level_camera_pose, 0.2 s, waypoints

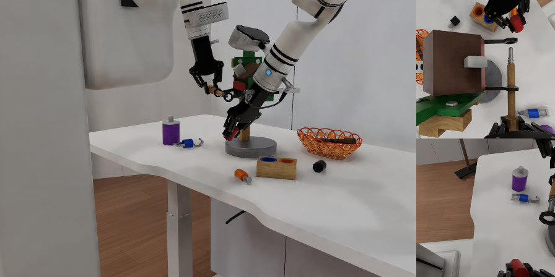R 55 188 836, -46 82 34, 69 9 72, 22. L 8 110 1023, 23 97 9, -93 25 -27, 20. Camera 282, 0 24 97, 100 0 0
R514547459454582534569509572022 L502527506523597509407525473020

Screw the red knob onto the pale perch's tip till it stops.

R515545459448573544575515564000 L502527506523597509407525473000
